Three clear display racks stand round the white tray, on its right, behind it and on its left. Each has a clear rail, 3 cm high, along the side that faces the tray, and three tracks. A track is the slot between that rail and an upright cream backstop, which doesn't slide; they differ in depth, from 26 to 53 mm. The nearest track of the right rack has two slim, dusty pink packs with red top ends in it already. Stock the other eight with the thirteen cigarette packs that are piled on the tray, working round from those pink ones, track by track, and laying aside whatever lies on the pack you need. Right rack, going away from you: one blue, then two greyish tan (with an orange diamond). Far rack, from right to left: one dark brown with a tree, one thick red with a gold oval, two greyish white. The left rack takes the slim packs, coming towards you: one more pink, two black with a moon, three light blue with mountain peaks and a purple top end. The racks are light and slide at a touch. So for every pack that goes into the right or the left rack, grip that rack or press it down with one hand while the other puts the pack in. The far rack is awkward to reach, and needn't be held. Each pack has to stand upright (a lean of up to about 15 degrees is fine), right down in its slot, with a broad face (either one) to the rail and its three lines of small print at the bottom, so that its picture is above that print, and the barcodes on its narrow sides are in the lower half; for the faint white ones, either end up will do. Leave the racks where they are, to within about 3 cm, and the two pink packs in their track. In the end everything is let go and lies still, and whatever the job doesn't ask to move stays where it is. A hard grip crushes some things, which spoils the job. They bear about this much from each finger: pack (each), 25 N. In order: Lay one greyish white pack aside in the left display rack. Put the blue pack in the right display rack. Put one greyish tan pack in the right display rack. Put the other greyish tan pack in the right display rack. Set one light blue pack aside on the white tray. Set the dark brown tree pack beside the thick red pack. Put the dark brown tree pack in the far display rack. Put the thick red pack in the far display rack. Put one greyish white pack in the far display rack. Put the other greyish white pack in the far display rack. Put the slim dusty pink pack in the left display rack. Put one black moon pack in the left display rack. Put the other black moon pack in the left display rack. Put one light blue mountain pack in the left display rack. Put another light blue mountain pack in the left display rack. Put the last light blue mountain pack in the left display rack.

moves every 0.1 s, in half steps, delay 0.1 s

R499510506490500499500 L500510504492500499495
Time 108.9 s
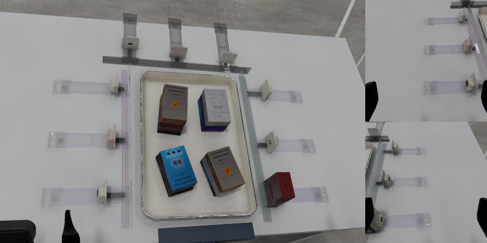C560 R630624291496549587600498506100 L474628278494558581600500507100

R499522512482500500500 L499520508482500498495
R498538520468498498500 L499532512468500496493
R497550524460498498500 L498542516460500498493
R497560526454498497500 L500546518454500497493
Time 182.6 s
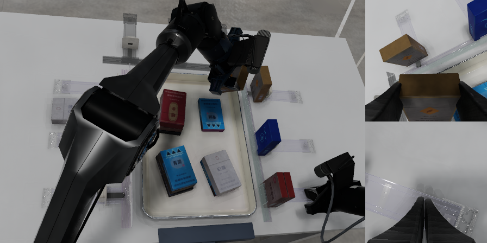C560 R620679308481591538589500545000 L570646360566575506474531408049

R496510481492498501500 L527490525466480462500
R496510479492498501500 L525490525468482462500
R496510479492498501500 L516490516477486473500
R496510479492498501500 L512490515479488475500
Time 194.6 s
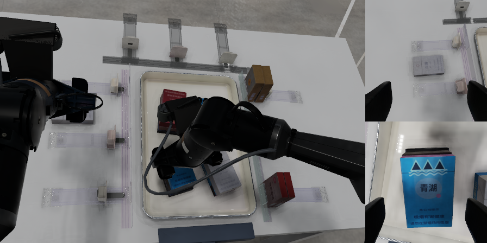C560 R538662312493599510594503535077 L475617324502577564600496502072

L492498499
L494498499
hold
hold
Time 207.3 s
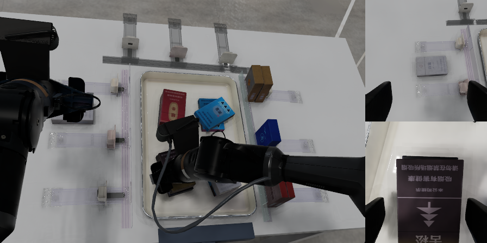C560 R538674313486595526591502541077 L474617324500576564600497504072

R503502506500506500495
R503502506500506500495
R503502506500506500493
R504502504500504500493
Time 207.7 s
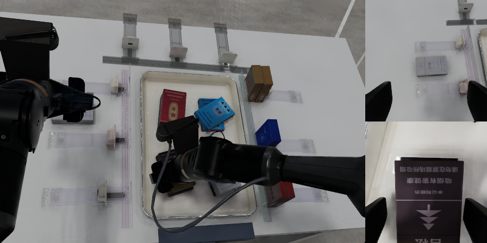C560 R538674313486595527591502540072 L474617324500576564600497504072

R502500502500502500493
R502500502500500500493
R500500500500500500493
R500500500500500500493
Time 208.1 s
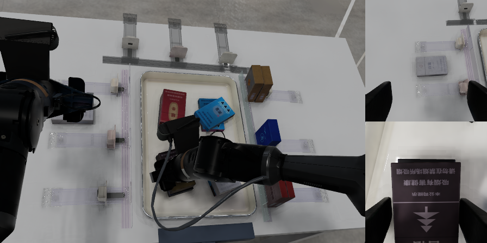C560 R538675313486595527592502539062 L474617324500576564600497504072

R500500500500500500493
R500500500500500500493
R500500500500500500493
R500500500500500500493
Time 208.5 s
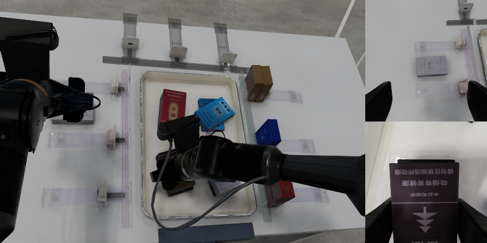C560 R538675314486595527592502539054 L474617324500576564600497504072

R500500500500500500494
R500500500500500500495
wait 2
R500478500500500500506
R498456502
R490430517500486500500
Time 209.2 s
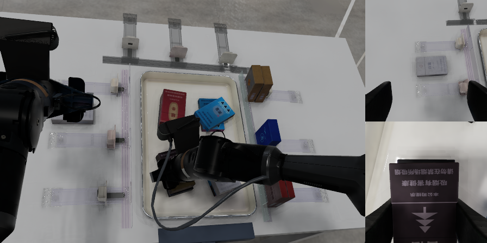C560 R538674314486595527592502539051 L474617324500576564600497504072

R479408530500474502500
R471414545500462502500
R470428551500456500500
R473452557500452498500
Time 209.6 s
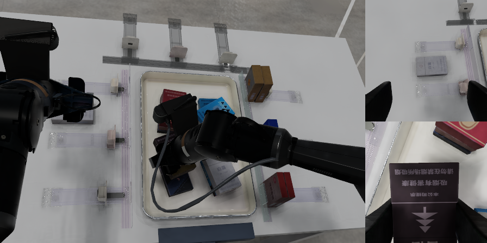C560 R534663320483595525586502551051 L474617324500576564600497504072

R477476560498450496500
R481496562496450496500
R485504563494450495500
R489508561496450498500
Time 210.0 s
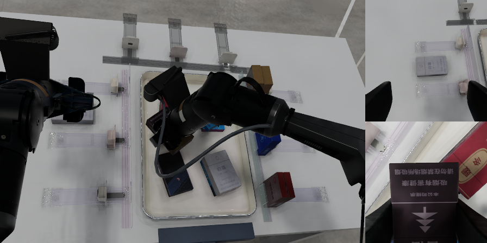C560 R530659332479596520570501572051 L474617324500576564600497504072

R493506560496448500500
R498502552498448500500
R503496549498448502500
R508488539500448504500
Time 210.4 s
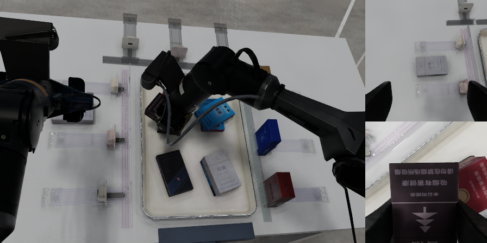C560 R530662343476596511548501588051 L474617324500576564600497504072

R510482533502450504500
R506482519502464504500
R505490513502470504500
R505498509499472506500
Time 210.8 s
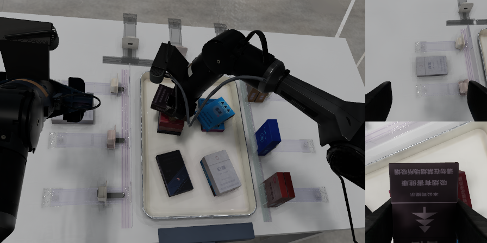C560 R532661350473596506526501597051 L474617324500576564600497504072

R502500504499476506500
R500504502500484504500
R496508500500492504500
R492512495
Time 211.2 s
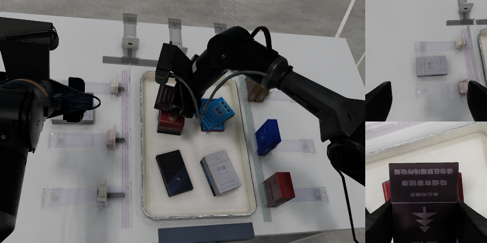C560 R533662351472596503515501599051 L474617324500576564600497504072

R492514497
R492514499
R492508499
R494502497
